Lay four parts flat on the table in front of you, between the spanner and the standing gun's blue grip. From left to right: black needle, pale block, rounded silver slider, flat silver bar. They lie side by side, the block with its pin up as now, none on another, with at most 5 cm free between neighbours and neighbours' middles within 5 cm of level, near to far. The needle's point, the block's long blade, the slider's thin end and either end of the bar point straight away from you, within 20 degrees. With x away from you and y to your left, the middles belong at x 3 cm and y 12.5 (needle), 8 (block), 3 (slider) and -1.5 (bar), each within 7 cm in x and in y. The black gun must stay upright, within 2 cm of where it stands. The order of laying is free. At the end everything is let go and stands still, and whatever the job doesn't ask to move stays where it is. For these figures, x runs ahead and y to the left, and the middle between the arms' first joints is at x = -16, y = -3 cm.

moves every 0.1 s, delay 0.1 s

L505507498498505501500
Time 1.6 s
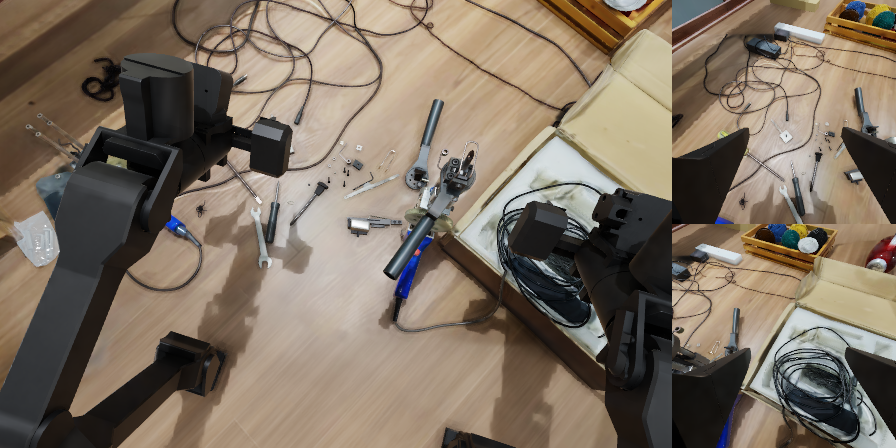C575 R579621285524567570595500467087 L469620322523565573596499471087

L510514495497509502500
L522529490494520504460
L530541486492527506460
L537550482491535508474
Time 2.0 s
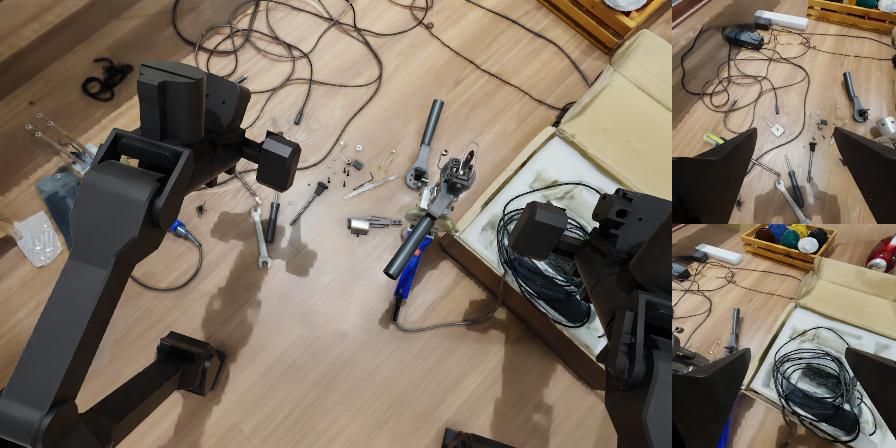C575 R579621285524567570595500467087 L475629320533570563589500454061

L540554480490537510500
L541557480491538512509
L541556480493539513500
L540556480495539514500
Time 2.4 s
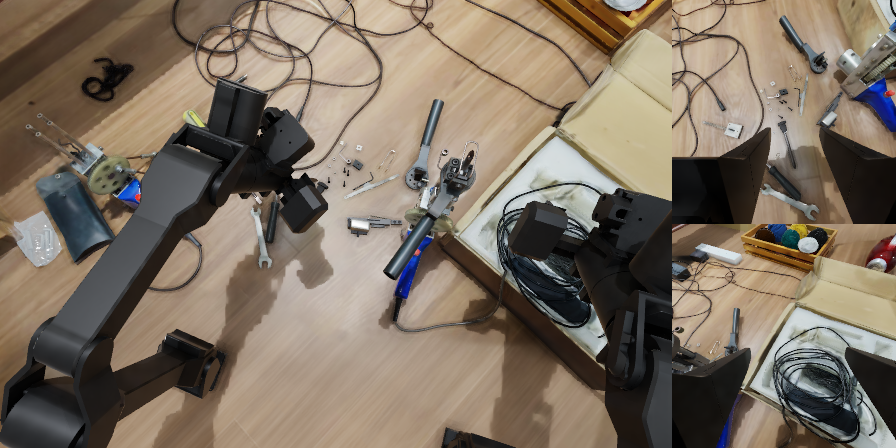C575 R579621285524567570595500467087 L491650312548582531554501416045

L539554480497538514500
L535548483499533512500
L530542486500529511500
L520527492501519507500
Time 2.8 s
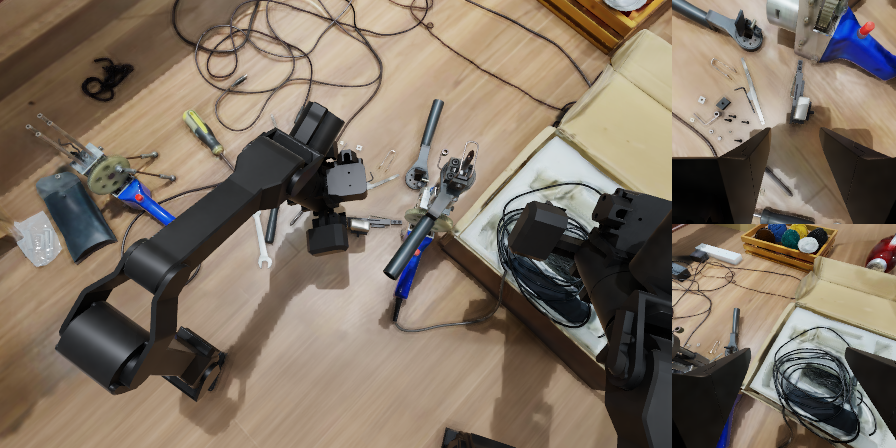C575 R579621285524567570595500467087 L506671303541591504506501400045

L512515496501511504500
L504505499500504502500
hold
hold
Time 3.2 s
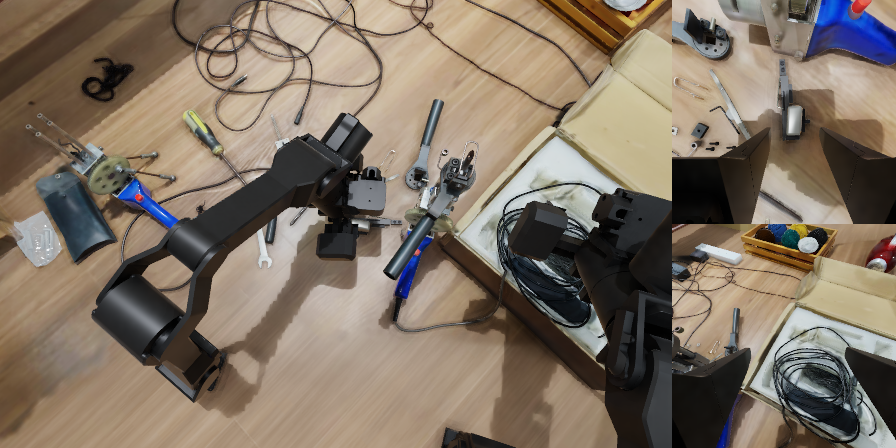C575 R579621285524567570595500467087 L511677301536593498491501400045

hold
hold
L501503500
L501506501501501500500
L504512501
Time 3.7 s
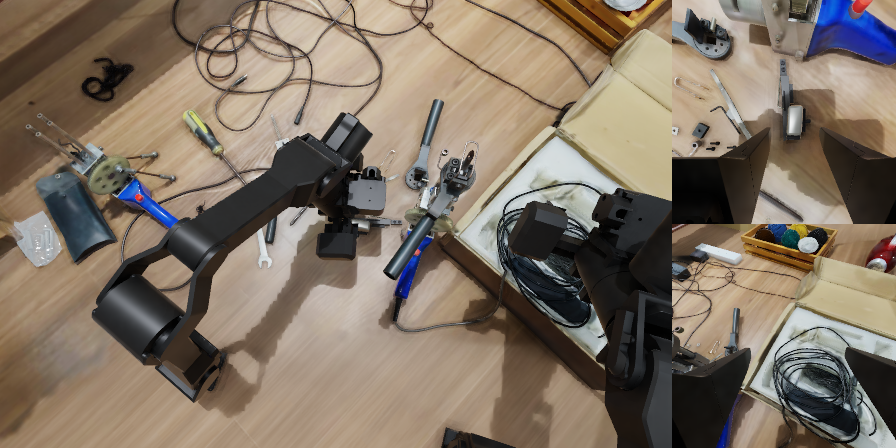C575 R579621285524567570595500467087 L511678302536593498491502400045

L505517500500502500500
L507519500
L507520499
L506514500
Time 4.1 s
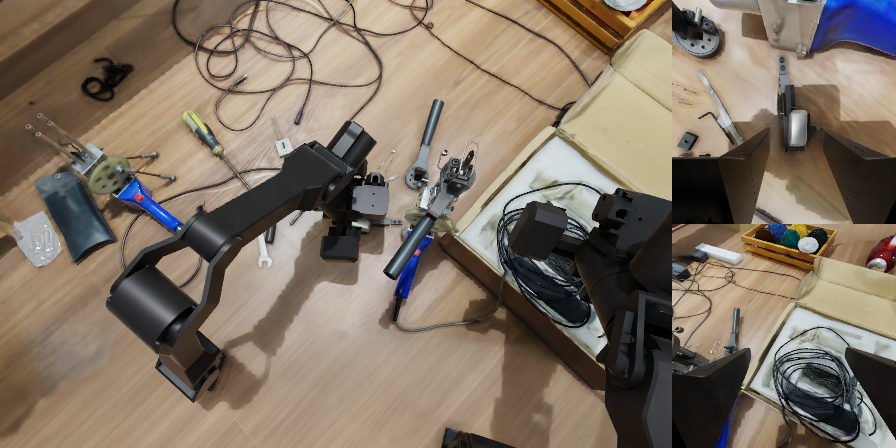C575 R579621285524567570595500467087 L513684302536593498489502401045

L504510500
L502505500
L500502500
L500501499500500500464
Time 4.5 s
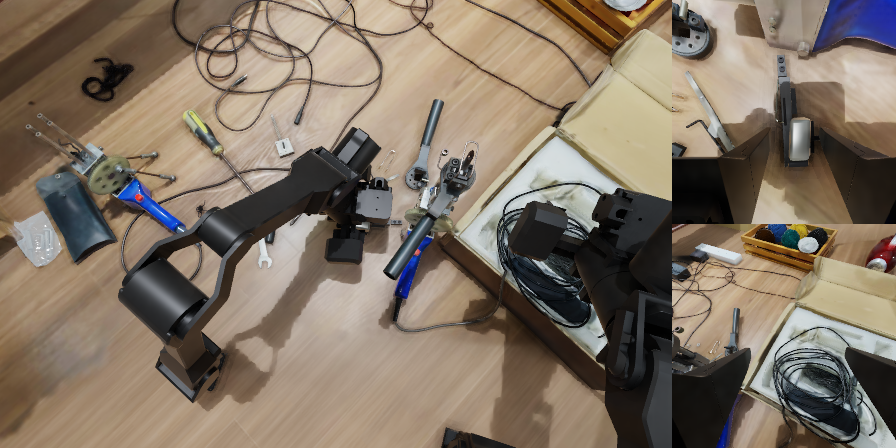C575 R579621285524567570595500467087 L515688302536593498489502401045

L500500500500500500464
L500500500500500500478
L500500501500499500488
L500500500500500500488
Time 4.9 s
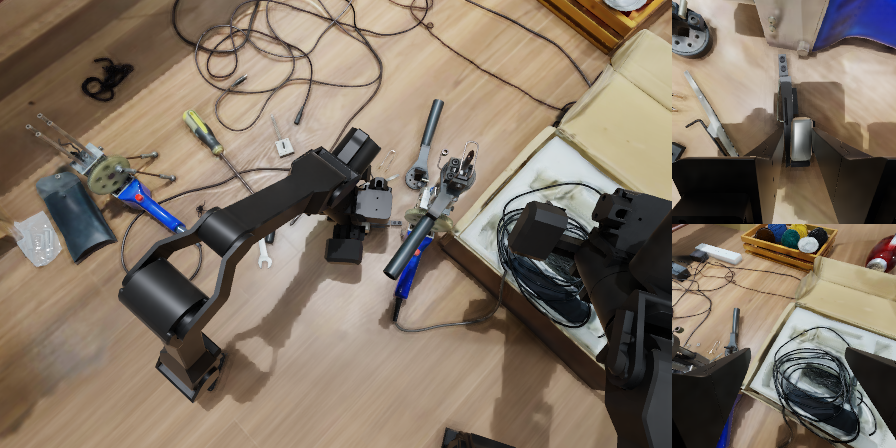C575 R579621285524567570595500467087 L515688301536593498489502401022

L500500500500500500488
L496493500
L493484500
L492479500
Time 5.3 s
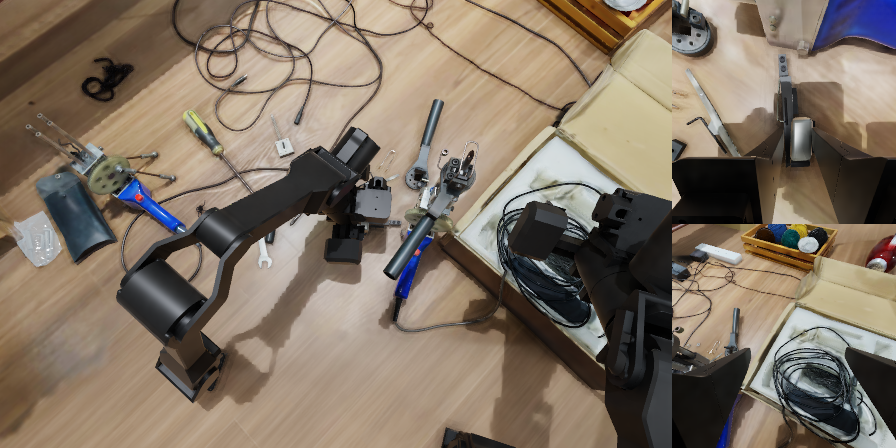C575 R579621285524567570595500467087 L514686301536593498490502401022

L493480500
L496488500
L498495500
hold
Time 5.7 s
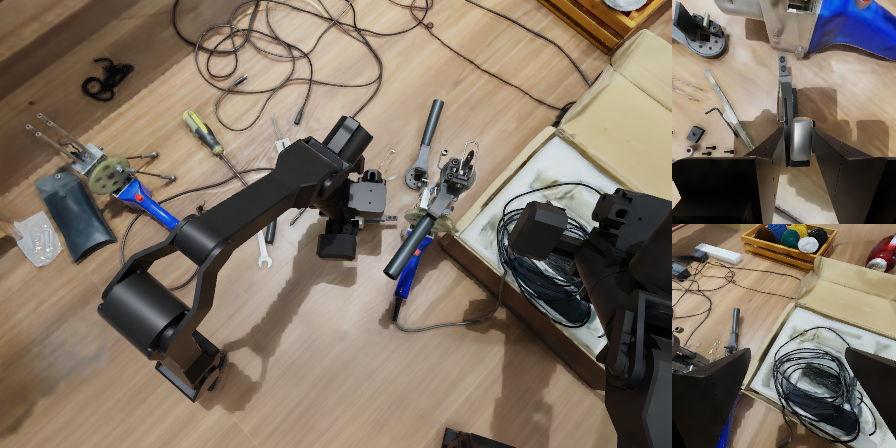C575 R579621285524567570595500467087 L511680302536593498490502401022

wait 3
L497500494500494500490
L494500487500488499490
L488501472499475499490
L484501461499465498490
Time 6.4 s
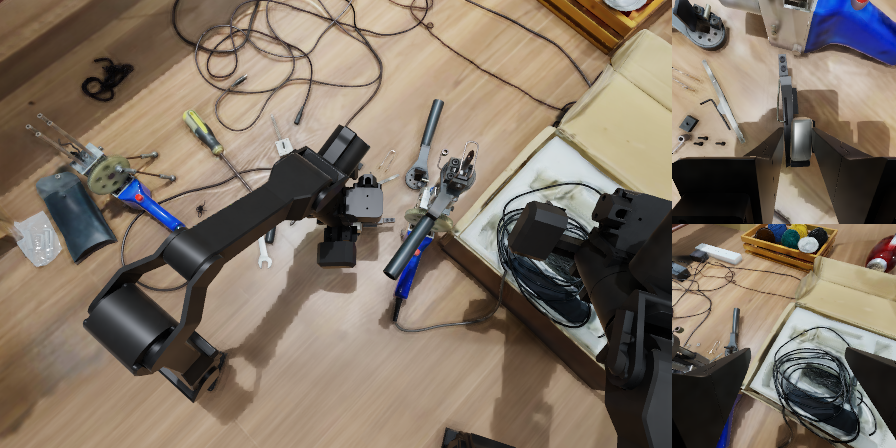C575 R579621285524567570595500467087 L509680298537593502501502400022

L479503452498456498490
L477503448497452498490
L476506447497452498490
L477507449498453498490
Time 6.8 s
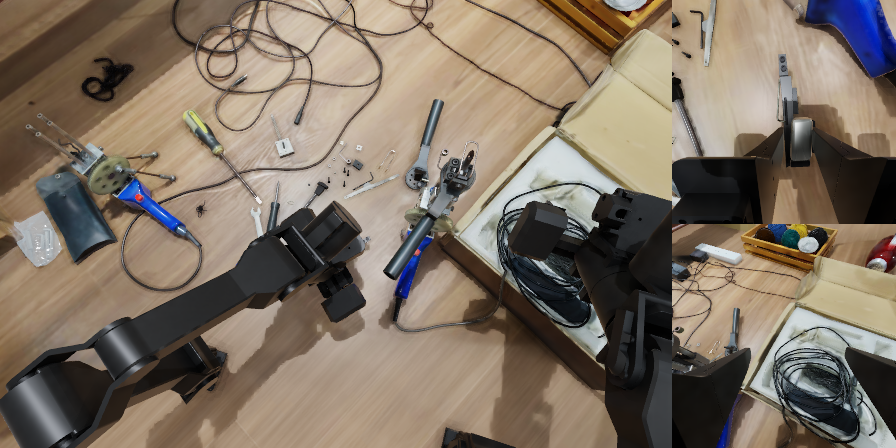C575 R579621285524567570595500467087 L500681279530593521557501418022

L481510458498461498490
L485511467498468499490
L491512481499483500490
L496512492500493500490
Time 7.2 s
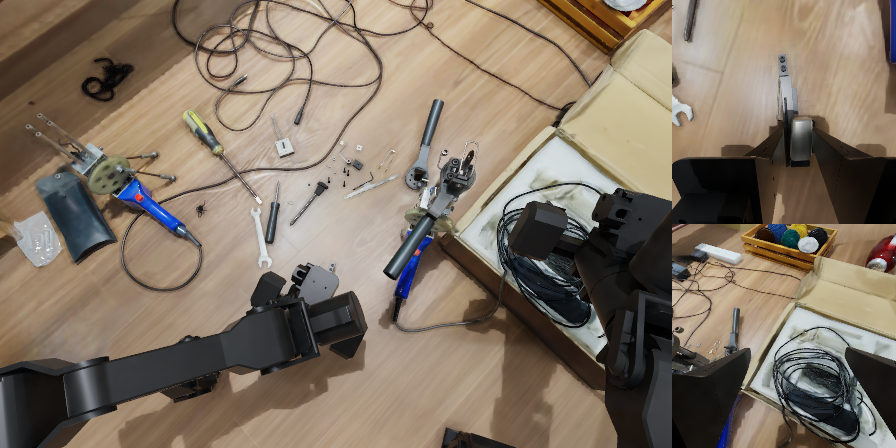C575 R579621285524567570595500467087 L492684263516593532590499456022

L499511499
L500510499
L500506500
L500503500
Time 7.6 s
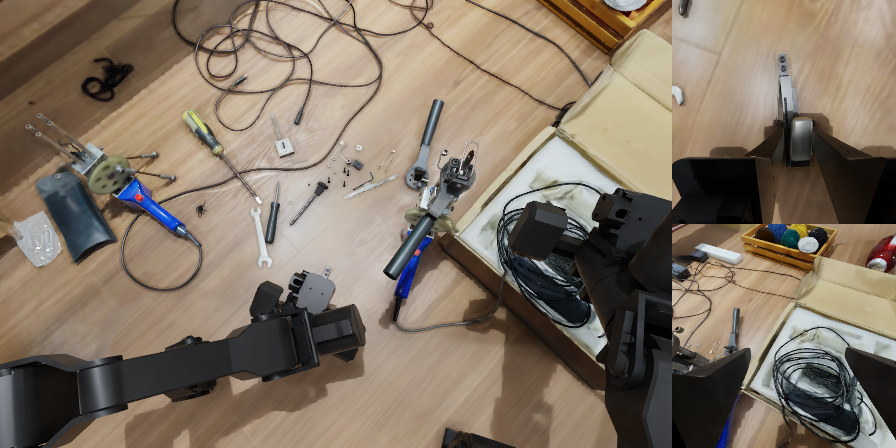C575 R579621285524567570595500467087 L492688262515593533591500459022

L499502500
L498503499
L498503499
L498502499
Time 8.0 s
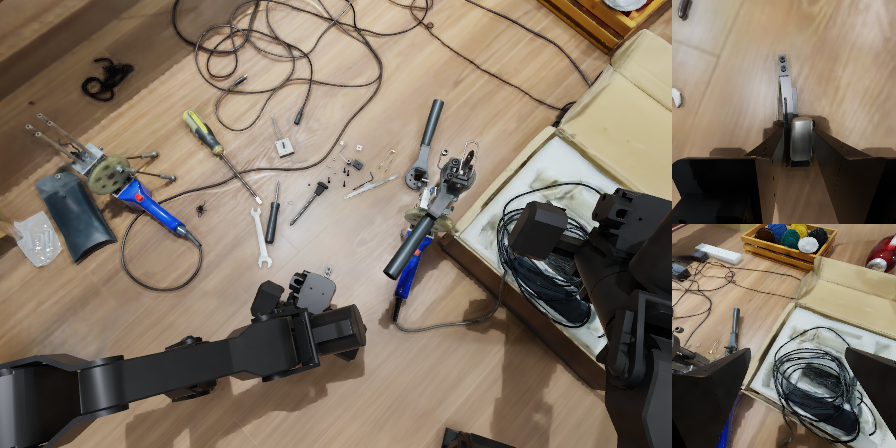C575 R579621285524567570595500467087 L492688262516593534591499459022

L498502499
L498502499
L498502499
L499502499
L498502499499500501514
L499502499499500501514
L498502499499500501512
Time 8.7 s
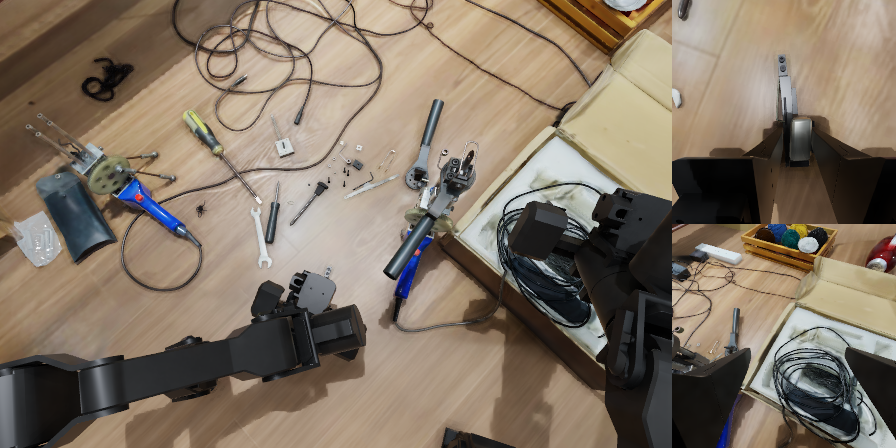C575 R579621285524567570595500467087 L492688262515593533591499459030

hold
hold
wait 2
L500495500
L501489500
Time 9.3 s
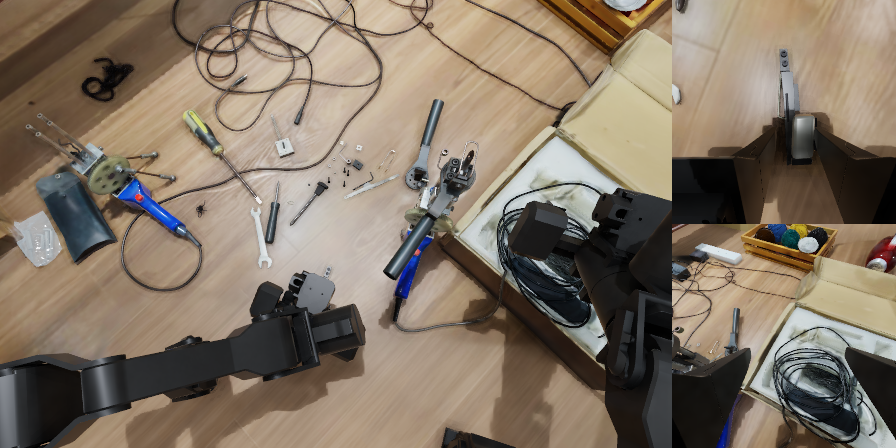C575 R579621285524567570595500467087 L491688262515593533591500459035

L500480502
L500475504500501500500
L502477520501507500487
L504482534502513500487
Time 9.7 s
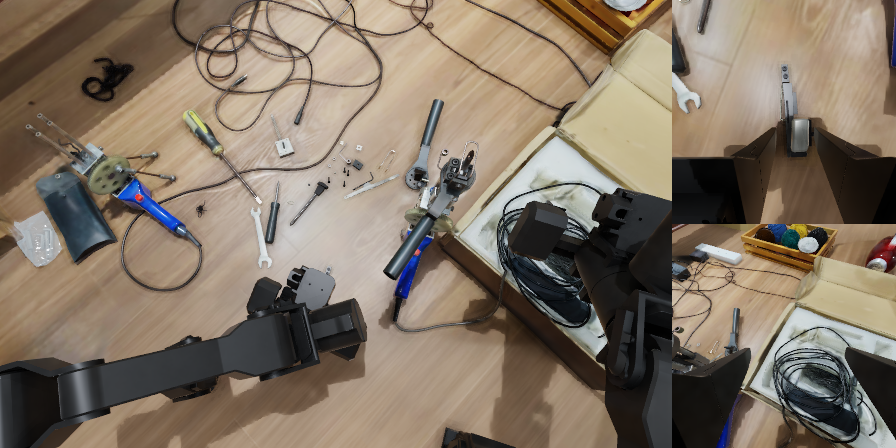C575 R579621285524567570595500467087 L491681264515593533591500458030

L509489551502520501500
L513495561502524501500
L517497568502526501500
L520497567502527501500
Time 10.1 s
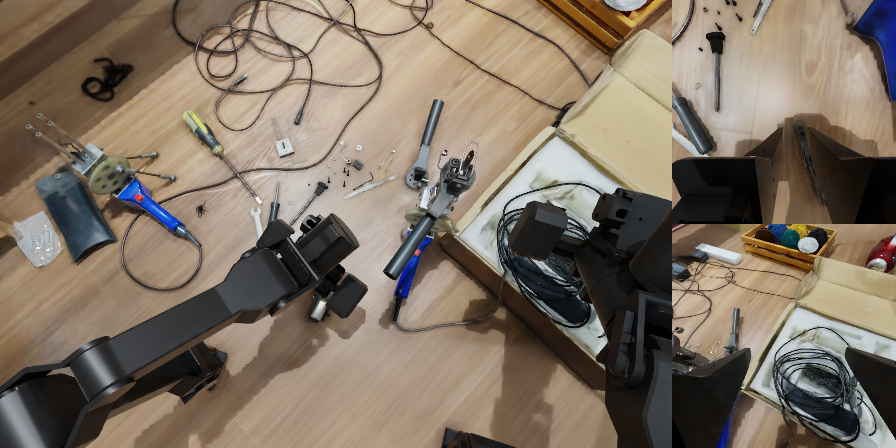C575 R579621285524567570595500467087 L496677285523593528576501435022

L522499566502525501500
L524502563501525501500
L522505551501521501500
L518506541501517501500
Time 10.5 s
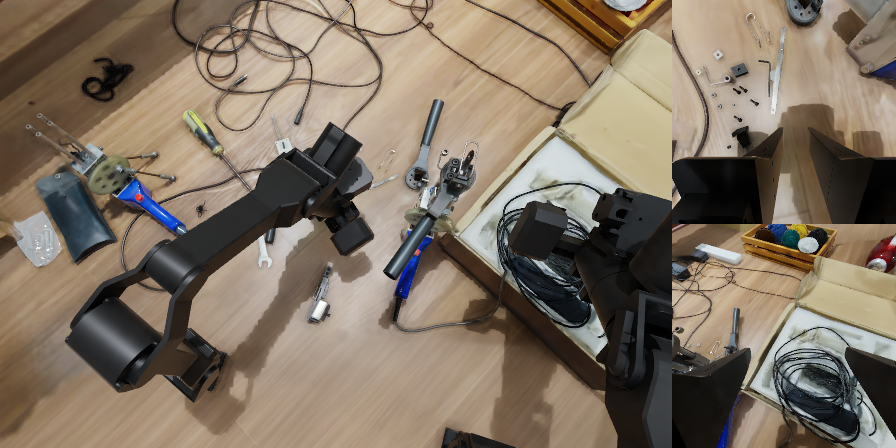C575 R579621285524567570595500467087 L506678310531593520549502413022

L511505523500509500500
L505502510500504500500
L501501502
hold
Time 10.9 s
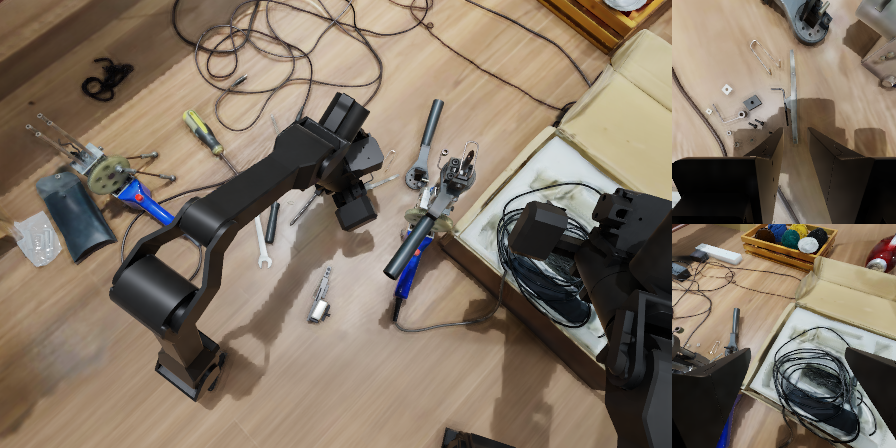C575 R579621285524567570595500467087 L510680318533593516539502408022

hold
hold
L498500499
L495501498
L494504496
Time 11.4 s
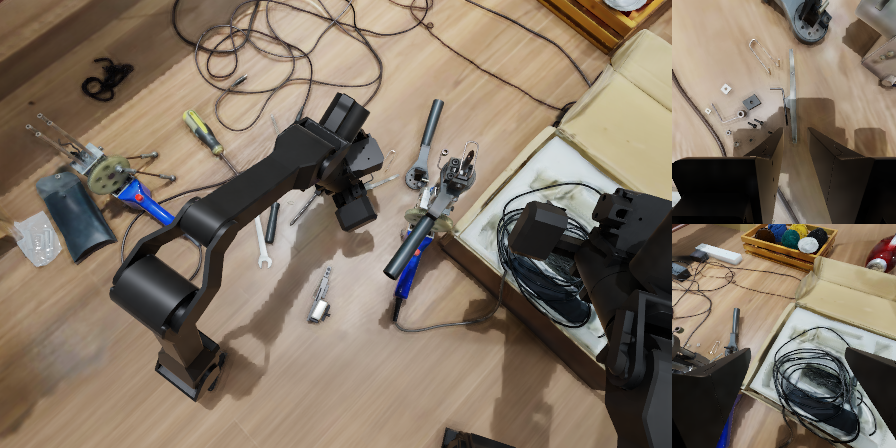C575 R579621285524567570595500467087 L509680318533593515539502408022

L492506496
L496512497
L499516499
L504518501
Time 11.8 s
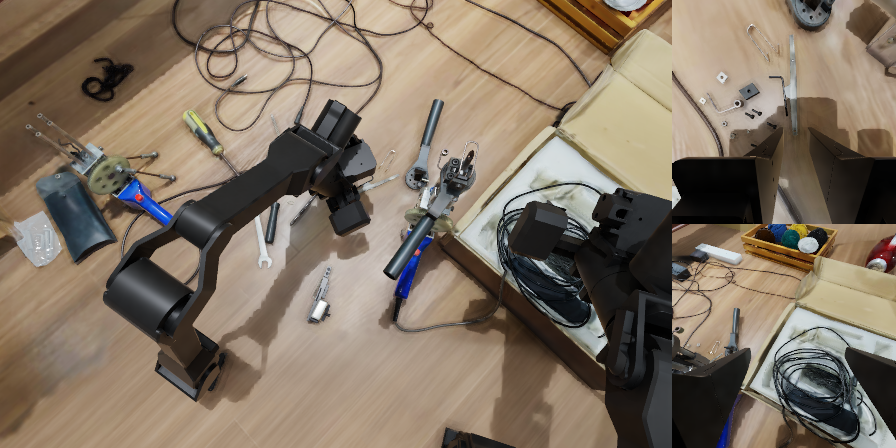C575 R579621285524567570595500467087 L507683317533593516539502408022

L506518502
L505514503
L504509502
L502504501
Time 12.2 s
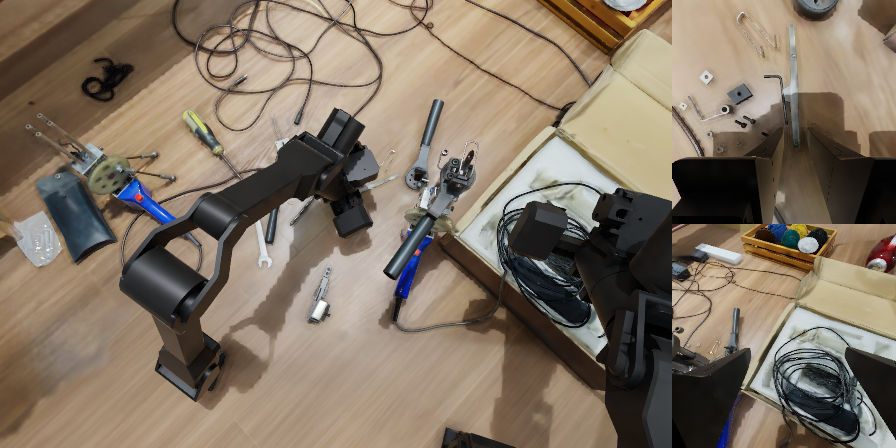C575 R579621285524567570595500467087 L509689318533593516538502408022

hold
hold
L500502499
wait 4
L500501500
L500500499
L501500499499499500478
L501500500500499500478
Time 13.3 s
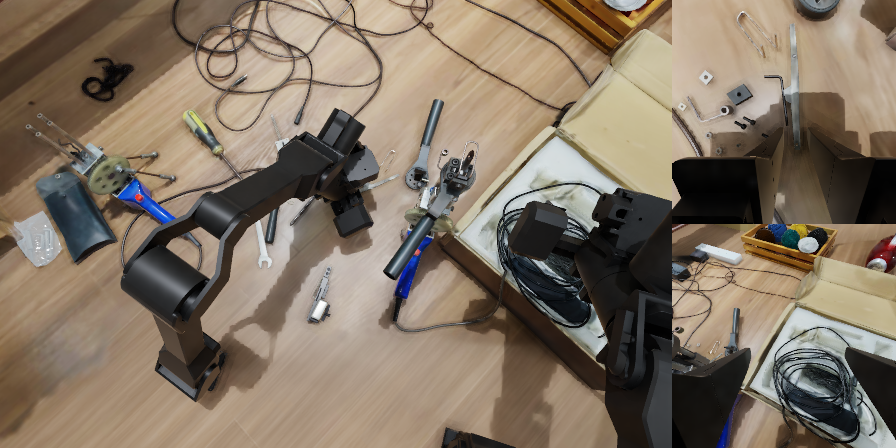C575 R579621285524567570595500467087 L509690318533593516539502408015

L500501500500500500491
hold
hold
hold
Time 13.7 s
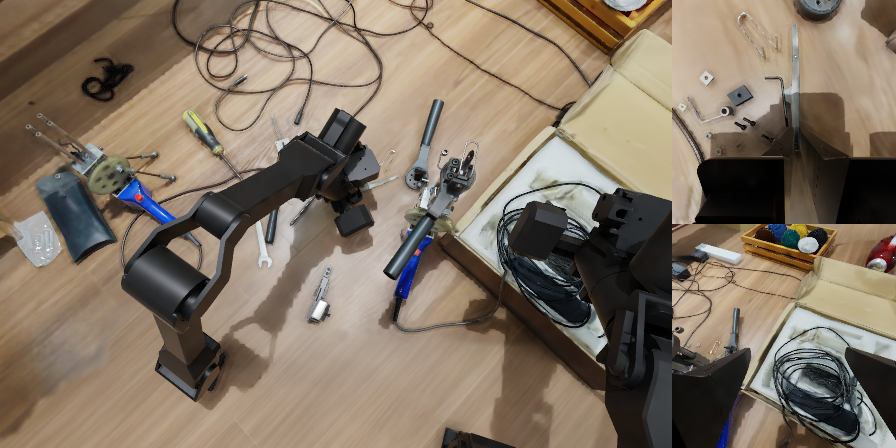C575 R579621285524567570595500467087 L509690318533593516539502408004

L497491498
L493482496
L491477495
L491476496
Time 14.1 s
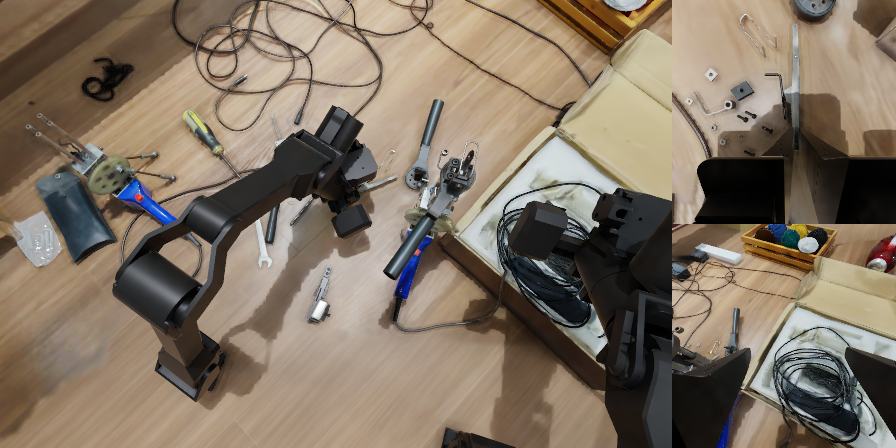C575 R579621285524567570595500467087 L507686317533593515539501408003

L495485498
L499494500
hold
hold
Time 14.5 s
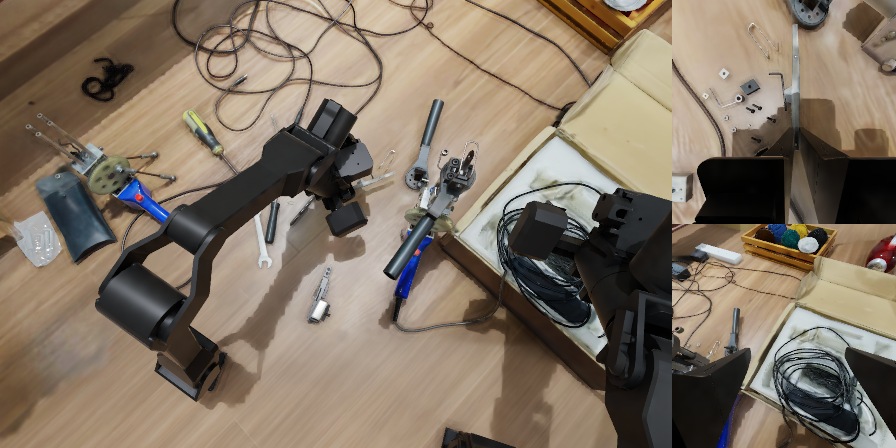C575 R579621285524567570595500467087 L505681316533593516539501408003

hold
L497499492500497500497
L494497484500493500497
L489496466500485499497
L486495451499480499497
L486498438499476498497
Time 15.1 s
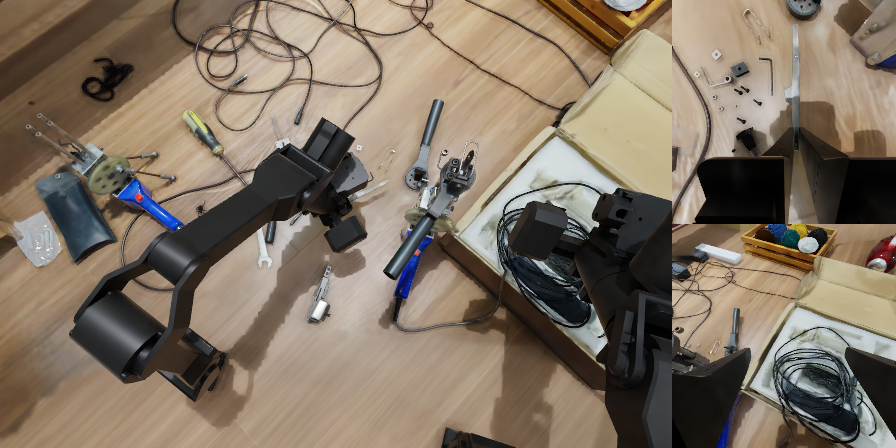C575 R579621285524567570595500467087 L502679306531593520551501414003

L486500434499473498497
L491502430498472498497
L495502429498471498497
L503506431498473499497
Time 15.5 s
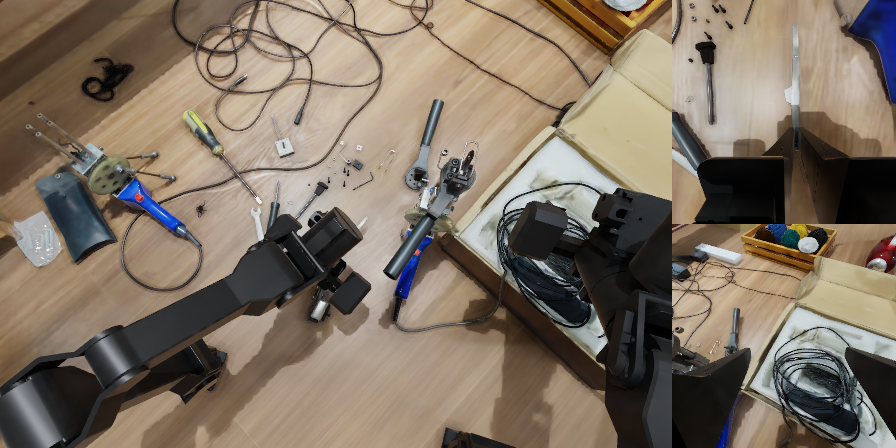C575 R579621285524567570595500467087 L497679279522593529579500438003

L509509436497474499497
L513511450498479499497
L515513462499483499497
L510515480499491500497
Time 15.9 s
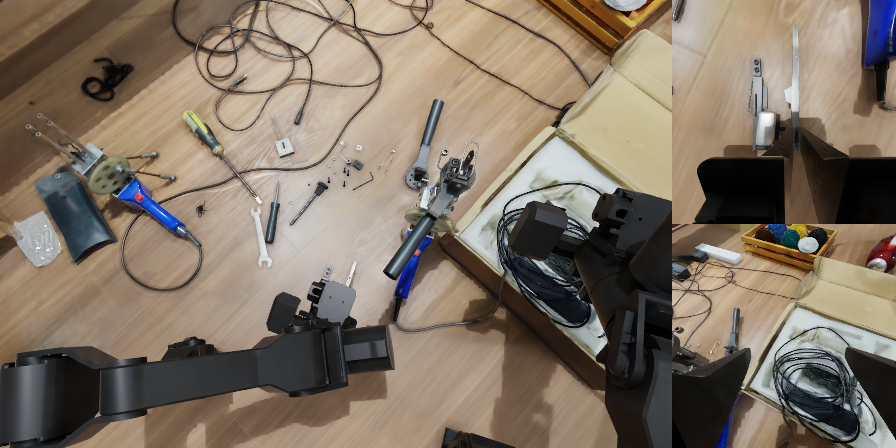C575 R579621285524567570595500467087 L500682256512594533594499467003

L505516492499496499497
L501515499
L500512499
L500507500
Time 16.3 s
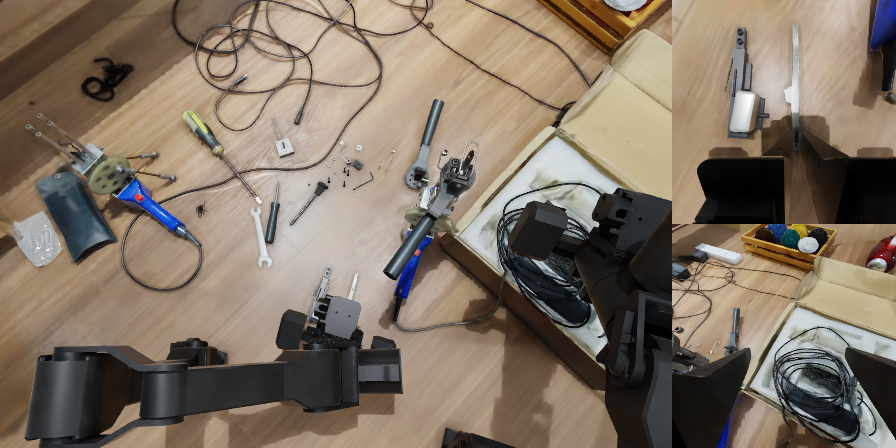C575 R579621285524567570595500467087 L502688252511594534596499472003

L500504500
hold
hold
hold
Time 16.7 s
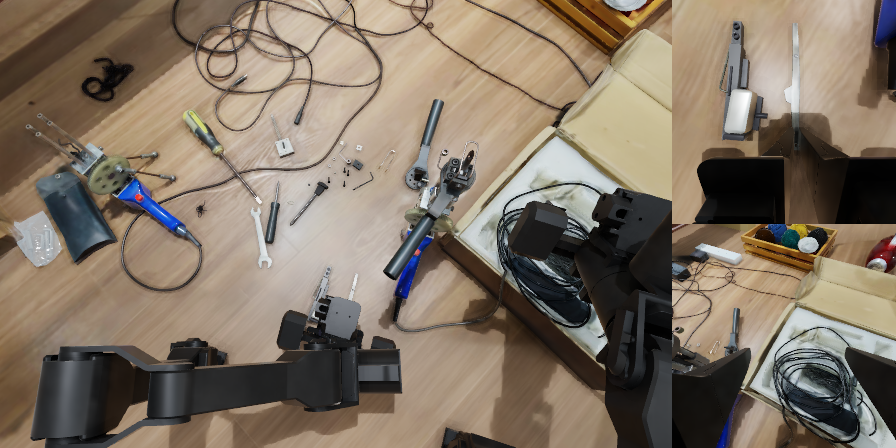C575 R579621285524567570595500467087 L502690253511594534596499472003

hold
L500500501500500500515
L500500500500500501515
L500500500500500501514
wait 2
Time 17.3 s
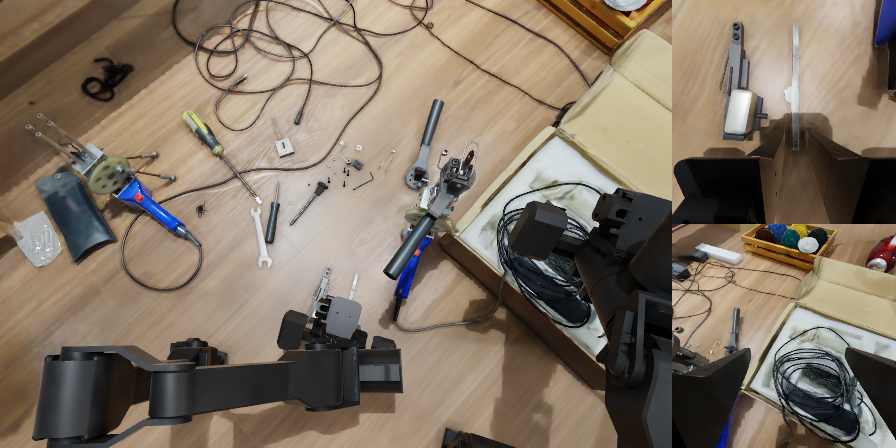C575 R579621285524567570595500467087 L502690253510594534596499472019

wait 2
L499495500
L499489500
L499479502
L496473504500499499500
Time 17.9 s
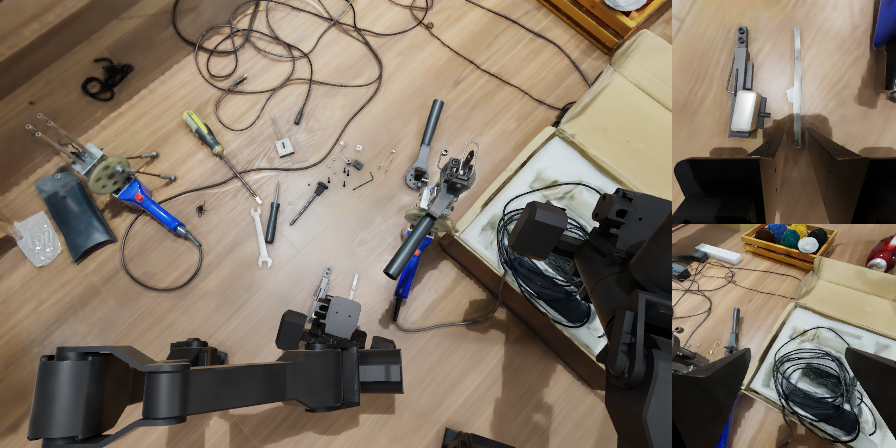C575 R579621285524567570595500467087 L502687253509594534596500473019

L488475516500495499531
L479482528500493500531
L471491544499490500518
L466497553499488500500
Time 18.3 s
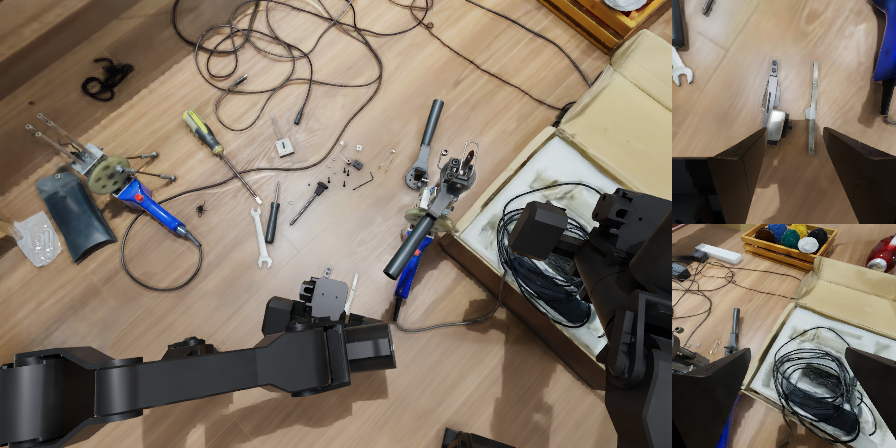C575 R579621285524567570595500467087 L496679261507594534598500480051

L466499560499486500500
L467498564499486501500
L472497567499486500500
L475497568499486500500
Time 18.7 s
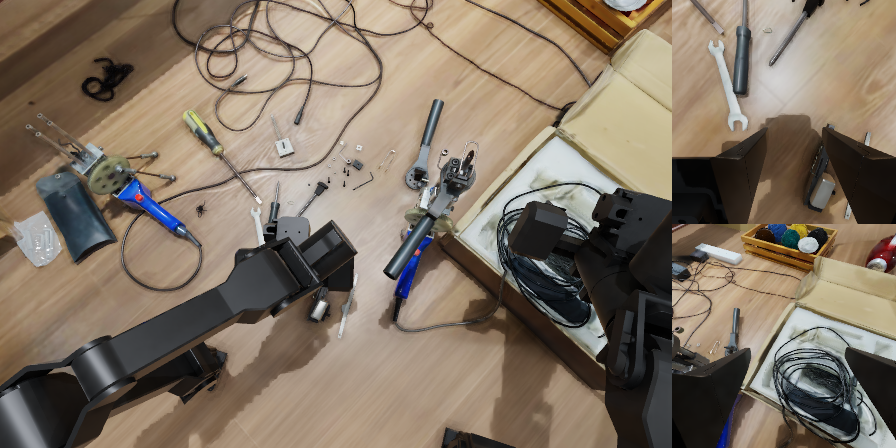C575 R579621285524567570595500467087 L482678284500595532600500499050

L481497570498487500500
L484496571498487500500
L489496571499486499500
L492497571498486499500
